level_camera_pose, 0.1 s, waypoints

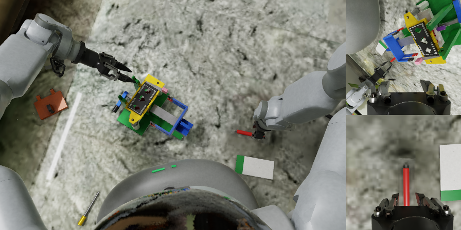R 318 1203 228, 1 100 -1, -22 -1 -98, 35. L -139 957 370, 79 59 -17, -28 59 76, 66. Camera 1261, 0 97 24, 100 0 0
R580801307501600499478499402035 L465739343579559483472559576066

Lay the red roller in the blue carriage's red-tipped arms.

R580809307499600500478500402035 L465739343579559483472559576065
